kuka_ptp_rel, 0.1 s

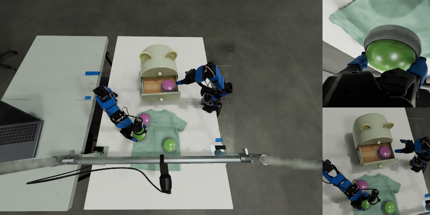R joints 11 -21 -20 90 -113, 36 -103 216, 8 66 -75, -85 44 30, 76. L joints 48 20 -22 50 113, -246 96 115, -50 -45 -74, 81 -54 -22, 71. Camera -275 -21 671, 33 1 -94, 6 -100 1

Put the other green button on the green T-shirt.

R: GRIP(76.8)
L: PTP_REL {A1 1.66, A2 5.17, A3 -3.76, A4 -0.97, A5 -0.19}
L: GRIP(45.0)
